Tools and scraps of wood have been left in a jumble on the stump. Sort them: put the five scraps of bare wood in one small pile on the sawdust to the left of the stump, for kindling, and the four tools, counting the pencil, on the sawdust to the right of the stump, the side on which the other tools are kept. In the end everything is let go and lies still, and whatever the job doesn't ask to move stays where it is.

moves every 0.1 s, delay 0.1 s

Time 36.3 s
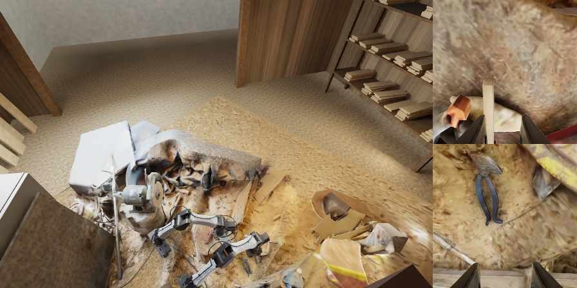C546 R563910373502600491597501526036 L507905402500600500414500449026

L501496500
L501496500
L507498501500501499500
L512500501501503499500
L512505501
L508513501
L501521501
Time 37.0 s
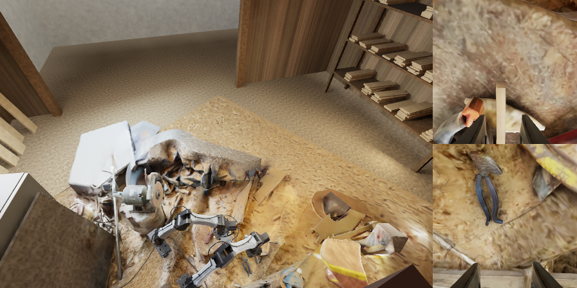C546 R563910373502600491597501526036 L510905402502600500413502451026

L501525501
L500524501
L500522501
L500519502
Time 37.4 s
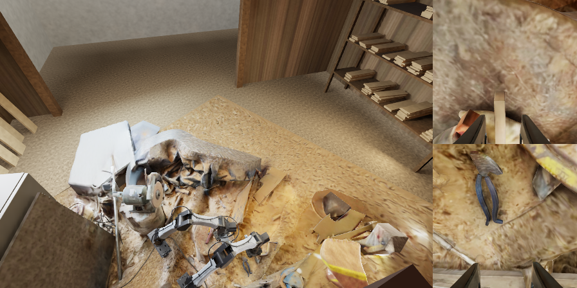C546 R563910373502600491597501526036 L510909402501600500413501451026

L500518502
L500516501
L500513501
L500511501500500502495
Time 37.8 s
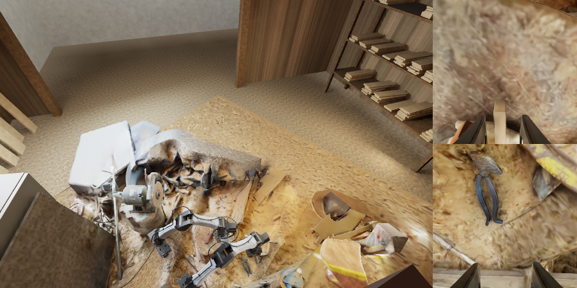C546 R563910373502600491597501526036 L510911402502600500413502451026

L499510502500500502495
L499510502500500502491
L499509501500499502491
L499509502500499502491
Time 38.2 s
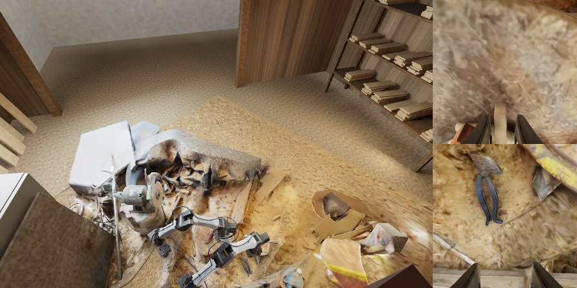C546 R563910373502600491597501526036 L511911402502600500413502451015

L499509502500499502493
L499509502500499502494
L499509502500499502495
L499509502500499502495
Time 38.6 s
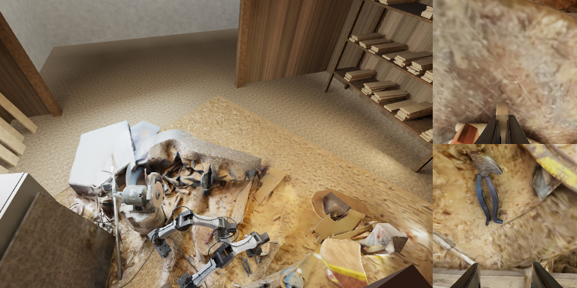C546 R563910373502600491597501526036 L511912402502600500413502451007

L499509502500499502495
L499509501500499502495
L499508501500500501506
L499495500
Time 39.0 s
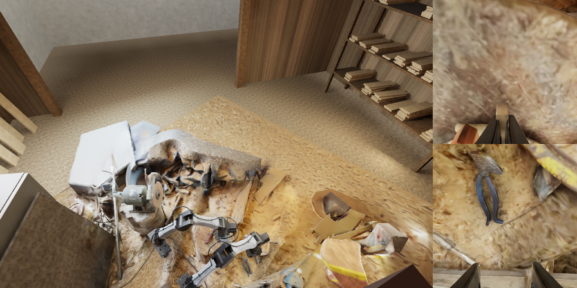C546 R563910373502600491597501526036 L511912402502600500413502451007

L499482500
L498458500
L498435501
R499483500501506501500 L486422512500492500500
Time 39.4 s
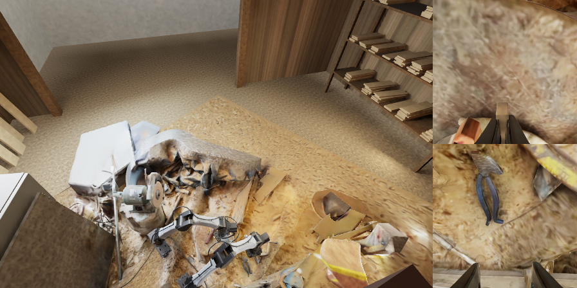C546 R563910373502600491597501526036 L511908402501600500413501451007

R498465501502511501500 L470419522499486500500
R488443506503519500500 L448438536498476501500
R477427512504525500500 L440451547497469498500
R452432519505526501500 L435468550496465496500
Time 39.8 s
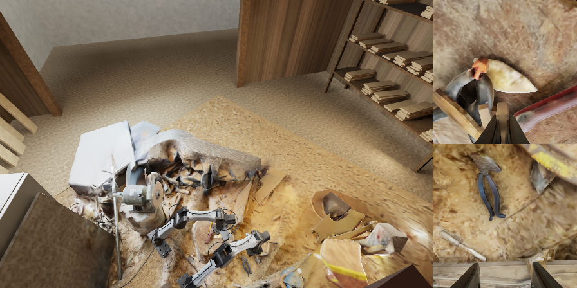C546 R562899374501600491599500513036 L501890412500600500422500437007

R435441526505526502500 L441478549497463494500
R420464530504524503500 L450482547498464491500
R417484532503522504500 L455482546499464489500
R419498532503522503500 L456482547500464488500
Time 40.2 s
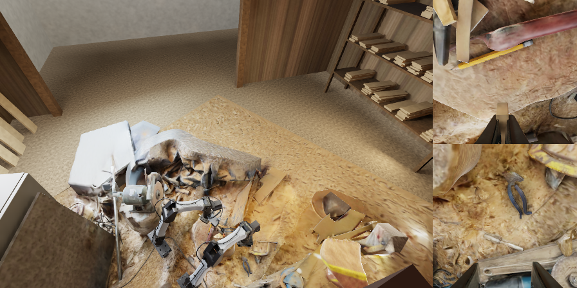C546 R539883383501600493600499494036 L480889430499600497452497412007

R426501534504521501500 L455482548501464488500
R430499536506521499500 L454483549502465489500
R431496538507521498500 L454484549502465489500
R431496538507522498500 L455491547503465489500
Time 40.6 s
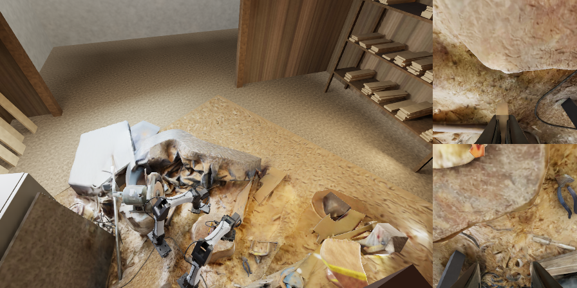C546 R512884392499600493598500481036 L462888447506600498489499401007

R431497538506522499500 L456496545503466490500
R441506533505520499500 L461513540504466490500
R450514528505519500500 L467525538505466490500
R470523519504516500500 L479545528506469491500
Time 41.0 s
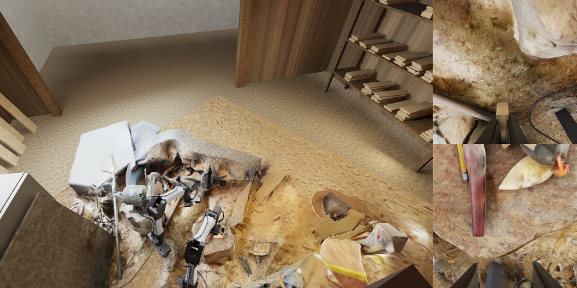C546 R490885402500600495595498470036 L445895460509600500526498403007

R486526514505513500500 L492556525508472491500
R499518512505509500500 L503566520509477492500
R502509511505506500500 L509571518509479492500
R503502512505504500500 L512563520510481492500
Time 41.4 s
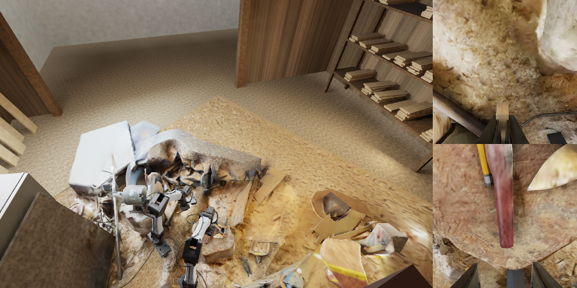C546 R486891403500600496592498462036 L440916461510599502546497411007

R502501509503502500500 L513555523512482492500
R502501507502502500500 L514540525513485492500
R502501506 L513530524512487493500
R503501506 L512512522511491494500
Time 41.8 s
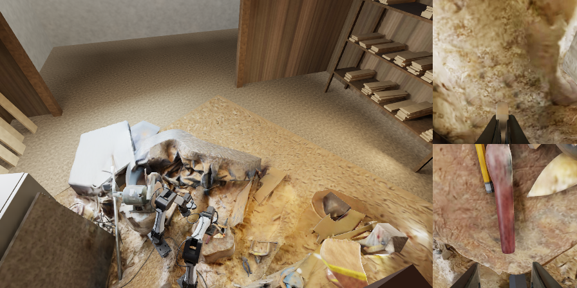C546 R486892404501600498592498460036 L440939461512599506561497420007

R503501506 L511500519509494495500
R503501506 L509493514508497496500
R503501506 L506492510506498498500
R503501506 L504493507504499499500
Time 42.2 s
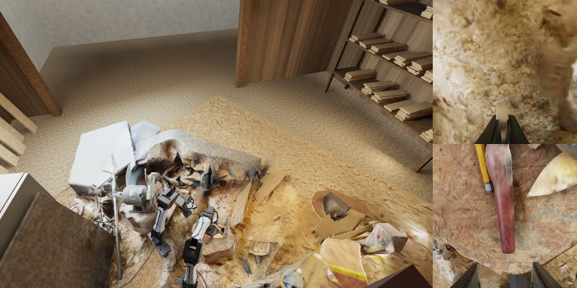C546 R486892404501600498592498460036 L442940464515598511563499423007

R502501506 L503493505503499499500
R502501505 L503493505503499499500
R501501504 L503493505503499499500
R501501503 L503493505503499499500
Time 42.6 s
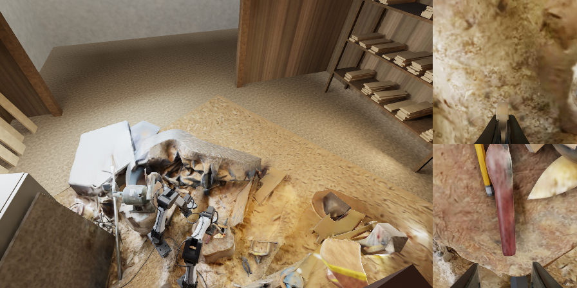C546 R486891405501600499591499459036 L442940464514598511563500423007

R500501503 L503493505503499499500
R500501503 L503493505503499499500
R500501502 L503493505503499499500
R500502502 L503493505503499499500
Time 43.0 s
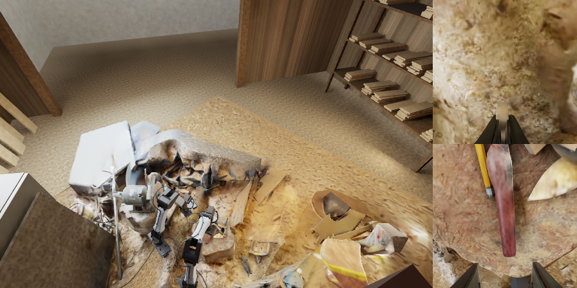C546 R486891405501600499591499459036 L442940464514598512564500423007

R500502502 L502494504503499499500
R500502502 L502494504
R500502501 L502494504
R500502501 L502493504
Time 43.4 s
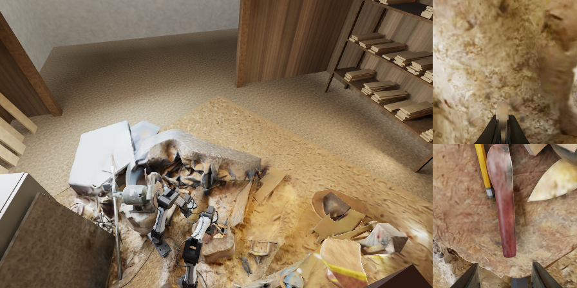C546 R486891405501600499591499459036 L442940464514598512564500423007

R500502501 L502493504
R500502501 L502493504
R501517503500496501500 L503508505502500498500
R502531506499493501500 L503522507503500498500
R502545504499493501500 L503537506502500498500
R501553501498493501500 L500548502
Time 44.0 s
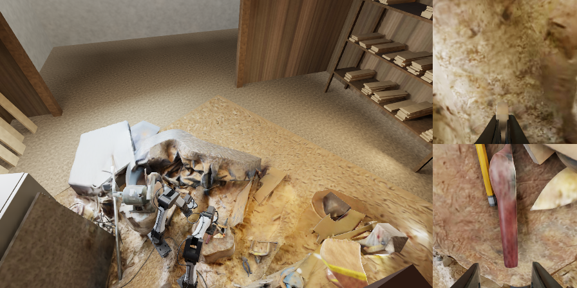C546 R486898407501600499593499462036 L442945466515598514564501423007

R501547499499495501500 L501542503
R502538502501497500500 L505531509503500497500
R502526503503498500500 L507519513505500496500
R502520501 L507514512504500497500
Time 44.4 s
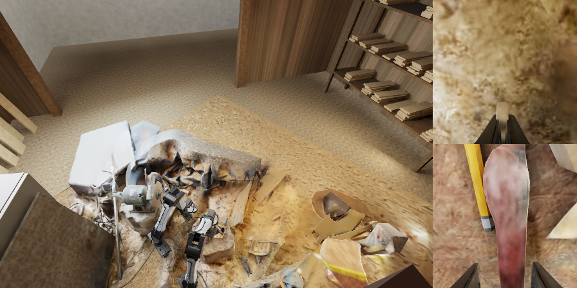C546 R486910406500600497594499465036 L441956464514598512564500423007

R501516499 L504509508502500498500
R501516497 L503506505
R500513495 L501504503
R500510494 L500504502
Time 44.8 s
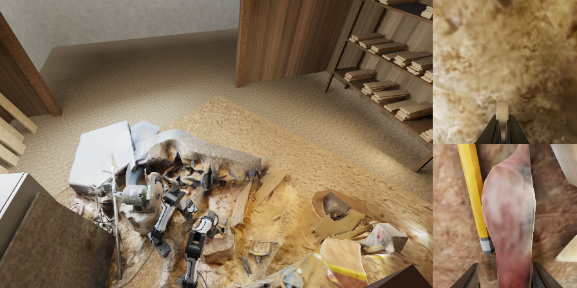C546 R487914408500600501594500465036 L443958466516598515564502423007

R499507494498499500495 L500504501500500499516
R499506493498499501495 L500504501500500499516
R499506493497499501491 L500504501500500499511
R499506493497499501491 L499505500
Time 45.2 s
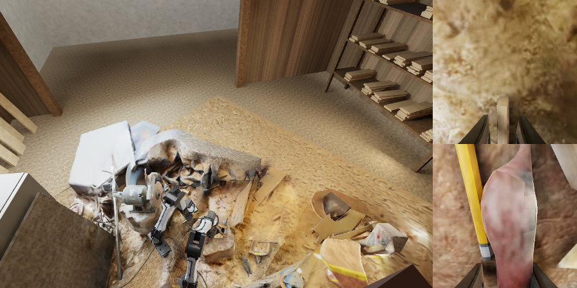C546 R487914408500600501594500465029 L443958467516597516564502424022

R499506493497499501491 L499505499
R499505493498499501491 L499505498
R499504493498499500491 L499505498
R499504493498499500491 L498505498
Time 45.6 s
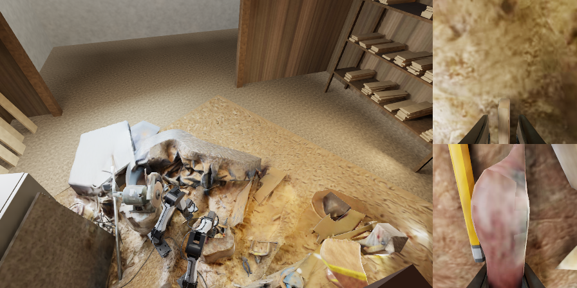C546 R487914408500600501594500465020 L443958467516597517564502424022

R499504493498499500495 L498505498
R499504493498499500495 L498505498
R494503482498499500495 L498492498
R489502471498499500506 L498479498
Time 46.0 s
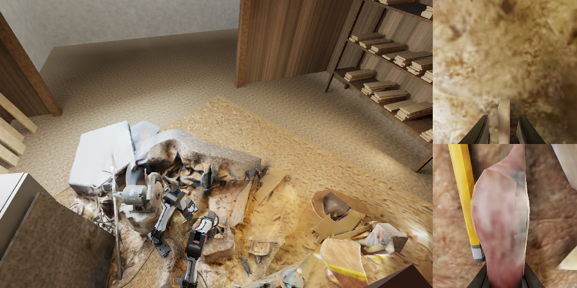C546 R487914408500600502594500465020 L443958467516597517564502424022

R481499451497499501500 L498457497
R475495434495499501500 L500437500499501500500
R500500500500500500500 L500500500500500500500
R500500500 L500500500500500500500
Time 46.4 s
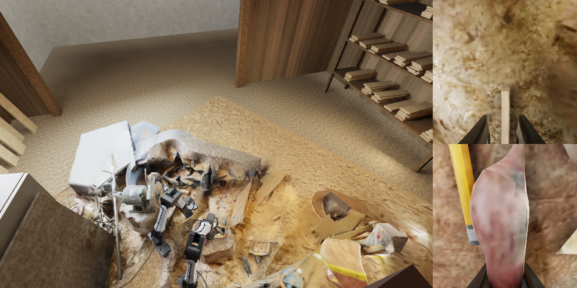C546 R483913397500600501594500465020 L445943470519596521564504424022

R508504527 L494518491496500502500
R503501513504500499500 L496500494
R500501503 L502493505
L502493505
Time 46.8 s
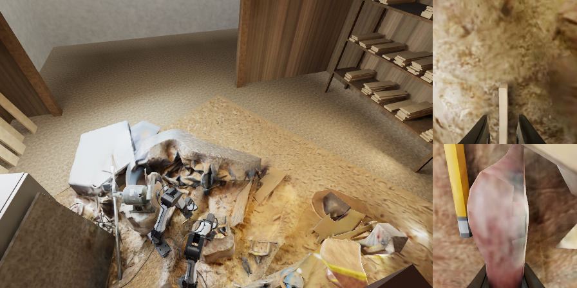C546 R485915404500600501594500465020 L443949466516597516564502424022

L502493505
L502494504
L502494504
L502494504
R497496494496500501500 L502476504
R495490488492500502500 L502459504
R487490470493500502500 L502434504501501500516
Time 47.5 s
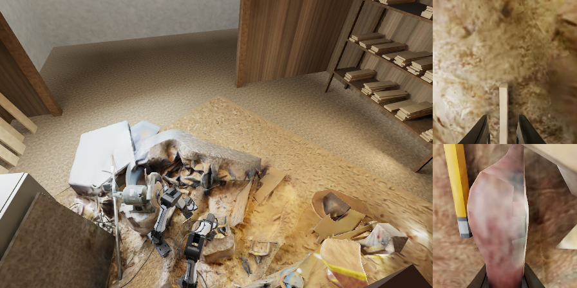C546 R485914403500600500594500465020 L443945467517597517564502424022

R480489454494500501500 L500422501499502501516
R480466456497500501500 L497418495497503503509
R484443465 L495417493495503504500
R501423485502499499500 L494418488493504505500
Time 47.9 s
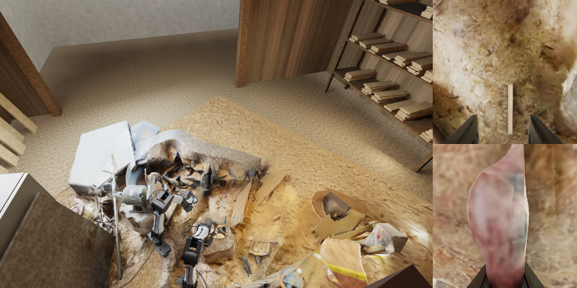C546 R480909390498600494594500465020 L445918471520596522564504424037

R511415488 L493419484492505506500
R534433477499494500500 L503423477491506507500
R553455463497490500500 L512425471491508507500
R565478451495487501500 L531439461490510508500
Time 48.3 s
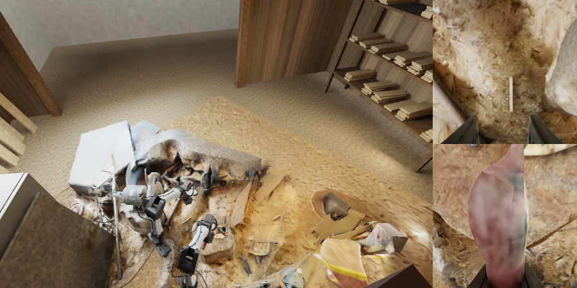C546 R489889388500600501594501465020 L450891470519596520560504420037

R566487451496482500500 L542452455490510509500
R567487459499478499500 L552472451490509510500
R569488464501477498500 L556492452490507512500
R571491466501476499500 L556505454491506512500
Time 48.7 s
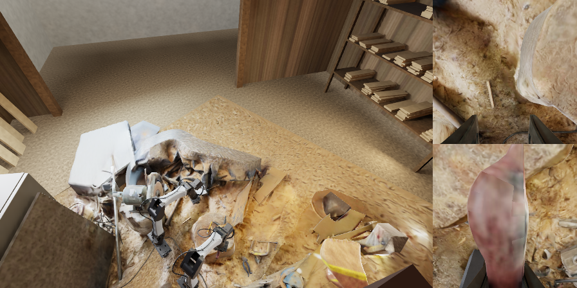C546 R512887373499600499596501474020 L471876457518598512546502411037

R571494465500476499500 L558507458492505512500
R569505466500476499500 L560503461494505510500
R565514467500476499500 L562500463496505509500
R553535473500477500500 L560502462497505507500
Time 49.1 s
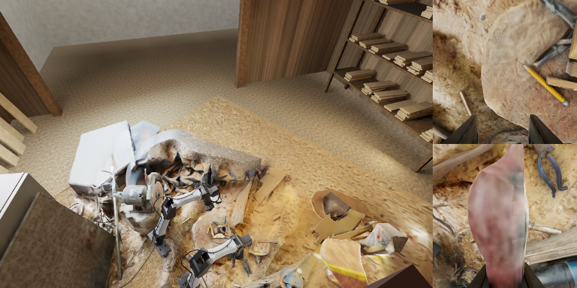C546 R535890361499600499599501488020 L495877444513599506536501407037

R545550480501478499500 L557504462498506506500
R529563490501481498500 L545513467499505504500
R518570497502485498500 L536520473499504503500
R509568501502488498500 L514530483498502507500
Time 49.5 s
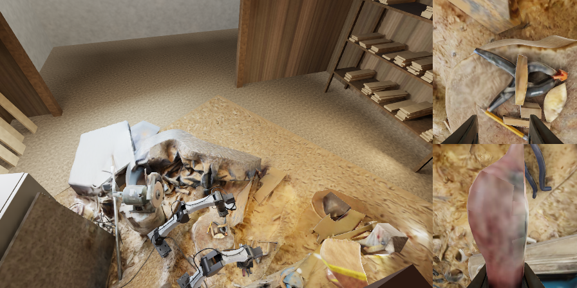C546 R545910354496600499600504504020 L517879431515599504527500404037

R509562504502491497500 L507533493498500509500
R510548505503493496500 L498526499498499508500
R510538506503494496500 L495516501499499506500
R509521505502496496500 L491507502499499505500
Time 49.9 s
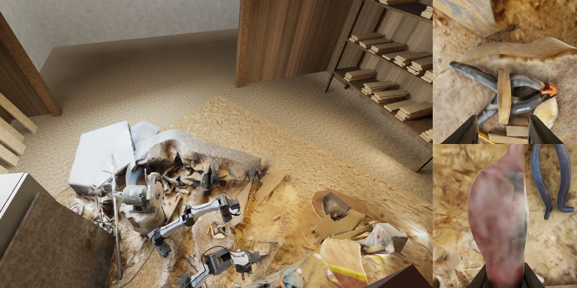C546 R545928355497600499599503511020 L520887429510599503526500404037

R506509504502497498500 L493503502500499503500
R503501502 L494501502
L495501502
R498500501 L497497504
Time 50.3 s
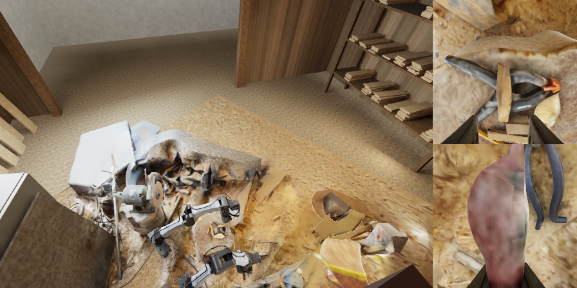C546 R547931355501600500599499512020 L519888428507600502526500404037

R497500501 L498496504
R497500501 L498495504
R497500501 L498496504
R497500501 L498495504
R497500500 L498496504
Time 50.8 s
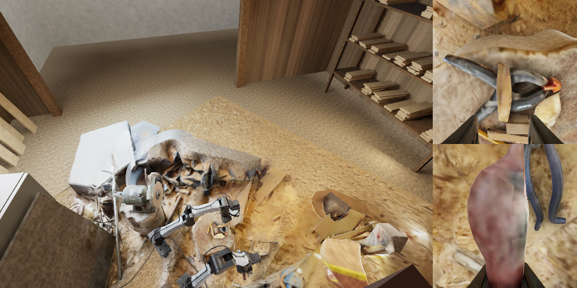C546 R547931356500600501599500513020 L519888428507600502526500404037

R498499500 L498496503
L498496503
L498496503
L498496504
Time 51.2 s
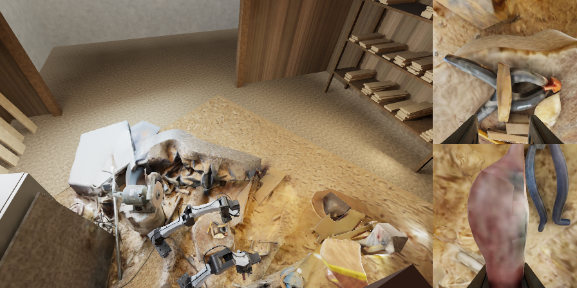C546 R546931355499600501599501513020 L519889428507600502527500404037

L497495504
L498495504
L498495504
L498495504
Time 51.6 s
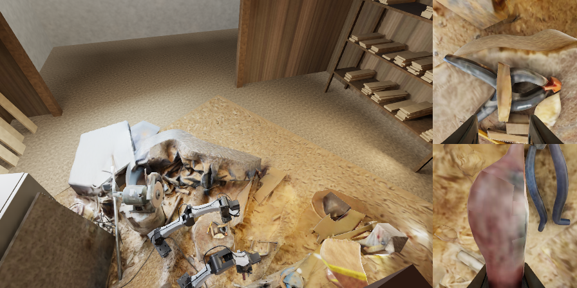C546 R547931356499600501599501514020 L519889428507600502527500404037

L498495503
L499495503
R500515499499500499500 L502510504500502502495
R500530498 L505524505500504503495
R500544497 L505541505500504504500
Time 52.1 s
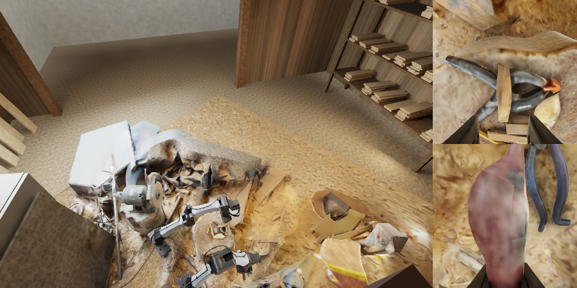C546 R547933356498600500599502514020 L520888429510600503526500404033

R499549496 L500556503499503506500
R500542497 L500552504500503504500
R503534499499500496500 L505536505
R505523500500500496500 L511518507502502495500
